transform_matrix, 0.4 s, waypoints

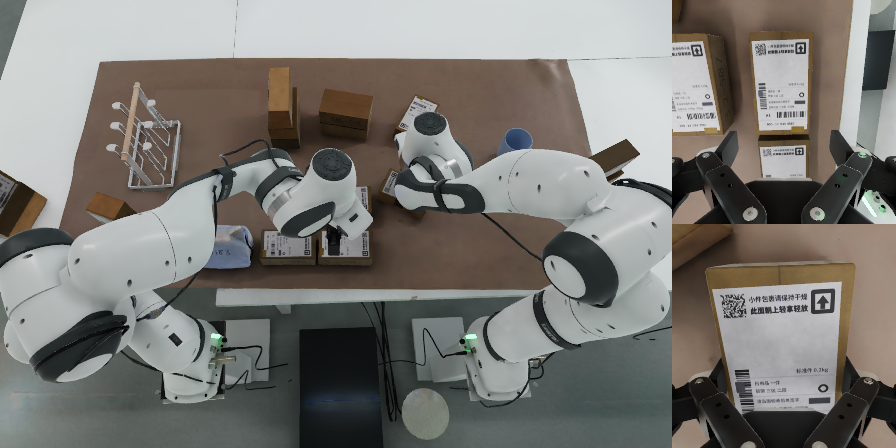R 392 -187 31, -1 0 -100, 87 -49 -1, 85. L 230 22 148, 0 1 -100, -100 4 0, 88. Camera -140 10 1135, 37 1 -93, -1 -100 -1
right matrix: 0.493 0.870 -0.006 0.392 0.870 -0.492 0.004 -0.187 0.001 -0.007 -1.000 0.031; gripper: 0.085
left matrix: -0.037 -0.999 -0.001 0.230 -0.999 0.037 0.013 0.022 -0.013 0.002 -1.000 0.148; gripper: 0.088

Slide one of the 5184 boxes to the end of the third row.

right matrix: 0.591 0.807 0.000 0.397 0.807 -0.591 0.002 -0.192 0.001 -0.001 -1.000 0.063; gripper: 0.044
